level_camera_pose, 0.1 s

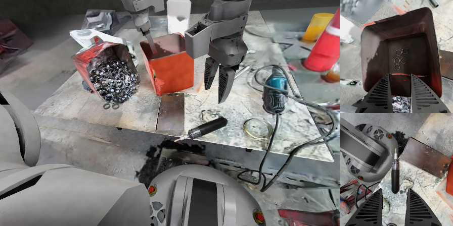R 113 302 339, 0 100 0, -39 0 92, 65. L -112 277 678, 8 94 34, 24 31 -92, 53. Base. Head 15 50. Camera 519, -8 75 66, 99 10 0
R528575335500600500461500592065 L472569420508594534524531408053 B500500500 E500500

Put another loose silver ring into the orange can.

R528575335500600500461500592067 L470563412513593534526530408054
